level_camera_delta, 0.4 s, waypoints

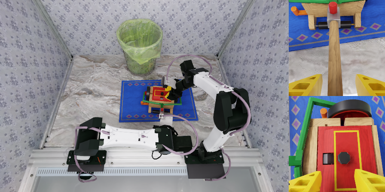R 127 737 447, -61 79 7, 13 1 99, 39. L 85 715 228, 7 77 64, 99 1 -13, 38. Camera 853, -1 87 50, 100 1 0

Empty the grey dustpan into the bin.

R485513504501500500501 L496497500501498501499
